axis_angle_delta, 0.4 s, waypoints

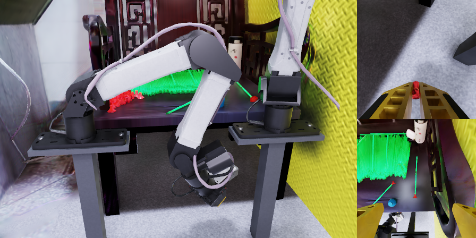R 274 -278 657, 50 -1 -87, -3 -100 -1, 94. L 65 -111 107, 38 -47 -79, -85 -51 -11, 7. Camera -581 75 638, 92 -10 -39, -11 -99 0

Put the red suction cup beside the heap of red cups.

right rotation: -0.02 -0.96 0.28 0.1
left position: -1.9 6.7 4.8; rotation: 0.13 -0.18 0.97 18.9; gripper: 0.0
